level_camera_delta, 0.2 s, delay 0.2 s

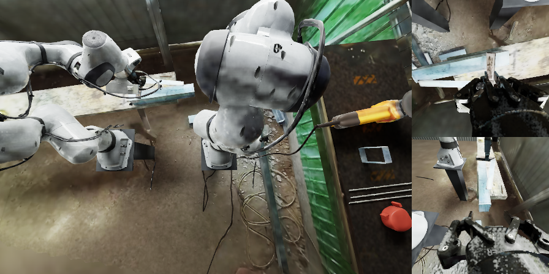R 1 811 396, -76 65 -11, -14 0 99, 88. L -341 809 368, 0 100 0, -100 0 3, 22. Camera 936, 1 99 13, 100 -1 0

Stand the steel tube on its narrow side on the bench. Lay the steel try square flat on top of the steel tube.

R500500500500500500499 L535524483500500500478
